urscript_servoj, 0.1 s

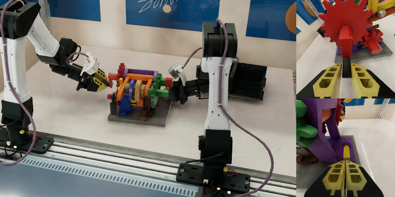R joints 11 127 71 -15 -70 -68, 367 -69 37, -8 95 -32, 100 7 -3, 0. L joints -4 99 40 2 61 75, 312 137 76, 21 -89 -41, -93 -6 -35, 17. Camera -816 -344 756, 82 23 -52, 27 -96 0
servoj([0.1849, 2.2165, 1.2408, -0.2594, -1.2297, -1.1824]) # right
rq_move(255) # right
servoj([-0.0697, 1.7235, 0.6997, 0.0434, 1.0652, 1.3173]) # left
rq_move(209) # left

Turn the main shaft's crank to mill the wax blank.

servoj([0.2120, 2.2014, 1.2392, -0.2347, -1.2319, -1.1793]) # right
servoj([-0.0574, 1.6913, 0.7893, 0.1919, 1.1136, 1.3375]) # left
rq_move(255) # left
